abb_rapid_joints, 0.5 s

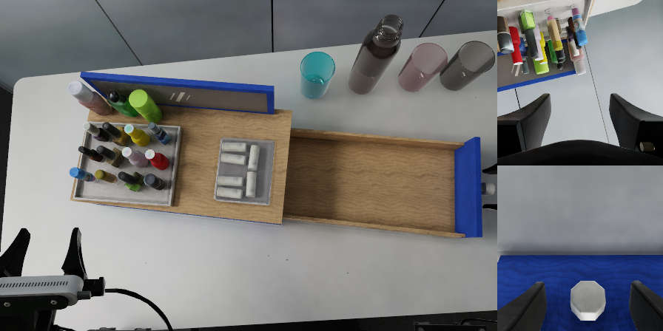R joints -37 113 -64 27 62 43, 286 -417 72, 7 47 -88, -99 15 0, 61. L joints -22 25 -18 50 36 -43, 217 315 284, 91 9 -40, 1 97 24, 61. Camera 196 -1 780, 22 6 -97, -4 -100 -7
T_ROB_R: MoveAbsJ [-37.1,113.4,-64.3,27.3,61.7,43.2], vmax, fine, tool0;
T_ROB_R: g_MoveTo 61.3;
T_ROB_L: MoveAbsJ [-22.2,25.3,-18.2,50.4,35.9,-42.5], vmax, fine, tool0;
T_ROB_L: g_MoveTo 60.9;

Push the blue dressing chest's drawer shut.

T_ROB_R: MoveAbsJ [-29.1,109.8,-57.9,30.9,56.4,47.2], vmax, fine, tool0;
T_ROB_R: g_MoveTo 62.5;
T_ROB_L: g_MoveTo 62.0;
